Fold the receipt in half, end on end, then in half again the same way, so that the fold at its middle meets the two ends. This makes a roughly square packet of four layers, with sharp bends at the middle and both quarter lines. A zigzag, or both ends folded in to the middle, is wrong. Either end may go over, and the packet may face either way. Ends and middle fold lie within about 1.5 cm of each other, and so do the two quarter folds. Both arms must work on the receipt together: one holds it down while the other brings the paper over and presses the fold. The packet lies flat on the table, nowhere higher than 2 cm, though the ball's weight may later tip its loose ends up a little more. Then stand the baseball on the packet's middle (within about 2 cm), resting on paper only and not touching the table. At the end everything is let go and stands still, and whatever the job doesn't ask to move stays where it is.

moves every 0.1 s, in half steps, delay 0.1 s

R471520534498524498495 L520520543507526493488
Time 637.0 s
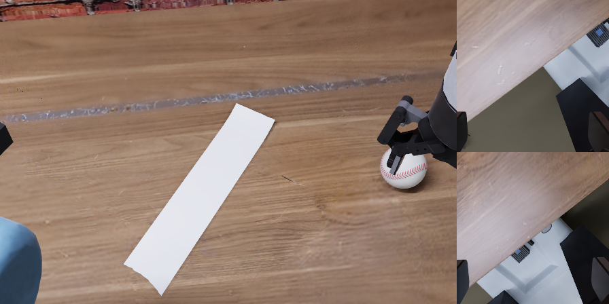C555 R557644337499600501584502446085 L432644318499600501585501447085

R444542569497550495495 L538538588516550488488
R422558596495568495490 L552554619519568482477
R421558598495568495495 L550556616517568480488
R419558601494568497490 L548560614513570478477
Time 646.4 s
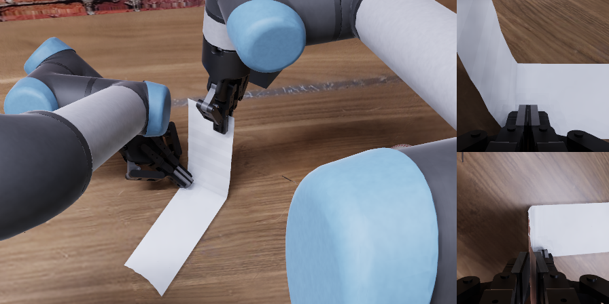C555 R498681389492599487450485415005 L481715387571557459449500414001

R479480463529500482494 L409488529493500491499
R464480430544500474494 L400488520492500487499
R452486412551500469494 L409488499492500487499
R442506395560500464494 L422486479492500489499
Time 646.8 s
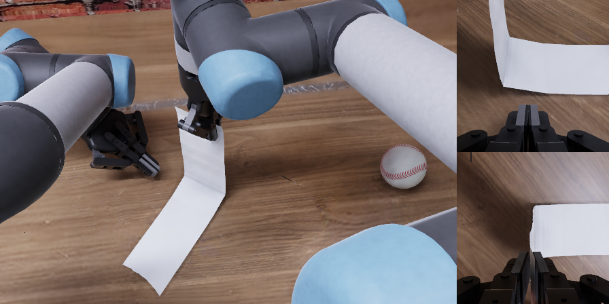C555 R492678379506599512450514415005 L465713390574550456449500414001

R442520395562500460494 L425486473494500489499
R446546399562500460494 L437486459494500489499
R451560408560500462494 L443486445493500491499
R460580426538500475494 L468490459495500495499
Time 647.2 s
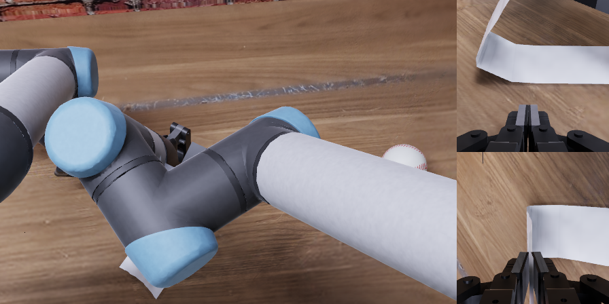C555 R481683361528582549458557429005 L454710383577543454449500414001

R469588437518500486494 L484492482
R482596457 L498496500
R487600466 L498496500
R497596481 L498496500
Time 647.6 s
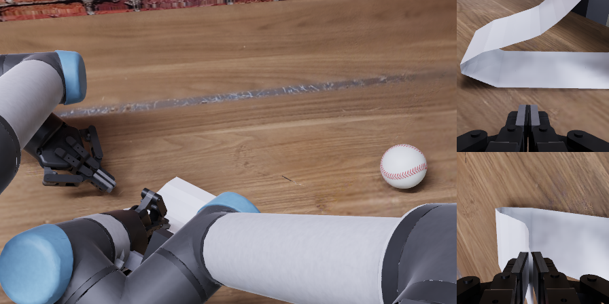C555 R476698353532576556461565434005 L452710381578542453449499414001

R500590488 L498496500
R505574495
R507560497
R507536497
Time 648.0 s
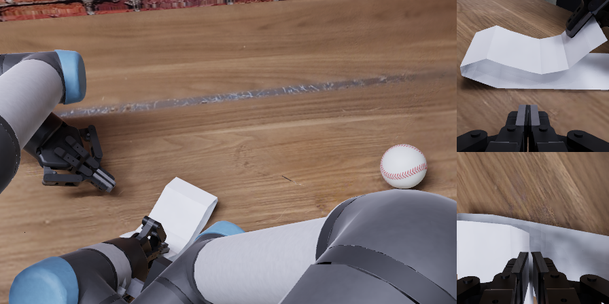C555 R475710352532576556461564434005 L452709381578542453449499414001

R507520497
R507510497
R507510497
R507510497
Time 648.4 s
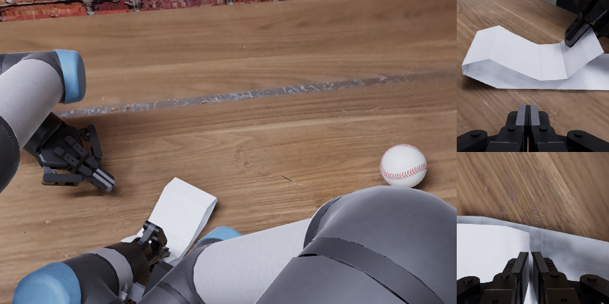C555 R475712351532576556461564434005 L452709381578542453449499414001

R506508499
R504504499
hold
hold
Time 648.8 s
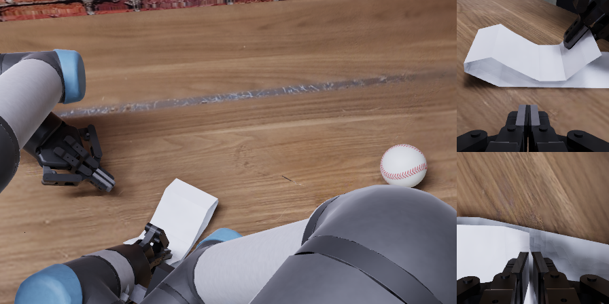C555 R476713351532576556462564434005 L452709381578542453449499414001

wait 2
R495500493500502500494 L531500452505502507499
R492500487 L562500404508504513499
R488500484500504500494 L586508391512504518499
R490498488 L587516418512502518499
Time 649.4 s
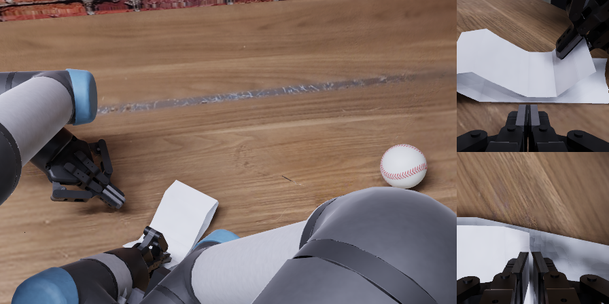C555 R475713349534577555461564434005 L460710368574549454447499415001

R493496495 L561526456508500511499
R494496499 L534530477
R496496501 L508528497
R496496501 L507526497
